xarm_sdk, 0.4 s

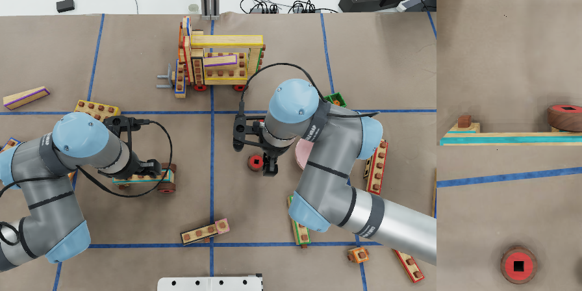R 423 -157 74, -1 -1 -100, 99 -11 0, 68. L 380 185 59, 2 -9 -100, 1 -100 9, 78. Camera 186 -21 805, 35 -1 -94, -2 -100 0
right.set_servo_cartesian([422.6, -157.2, 73.9, -179.7, 0.4, 83.7])
right.set_gripper_position(660)
left.set_servo_cartesian([380.3, 184.8, 58.6, 174.6, -1.1, 0.5])
left.set_gripper_position(751)

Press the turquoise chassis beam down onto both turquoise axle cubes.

right.set_servo_cartesian([423.0, -150.2, 60.8, -179.8, 0.4, 83.7])
right.set_gripper_position(654)
left.set_gripper_position(850)
